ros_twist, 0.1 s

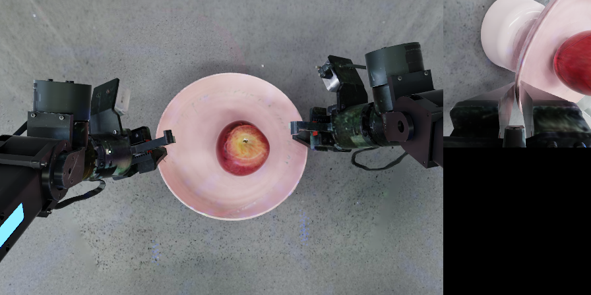R 388 -123 85, 17 52 -83, 1 85 53, 6. L 380 91 93, 18 -54 -82, -3 83 -56, 6. Camera 240 12 719, 22 -2 -98, -10 -100 0

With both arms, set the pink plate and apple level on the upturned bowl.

right_twist: {linear: {x: -0.016, y: -0.034, z: 0.001}, angular: {x: 0.01, y: -0.01, z: -0.03}}
right_gripper: {position: 0.001}
left_twist: {linear: {x: -0.016, y: -0.030, z: 0.000}, angular: {x: 0.00, y: 0.00, z: 0.00}}
left_gripper: {position: 0.000}
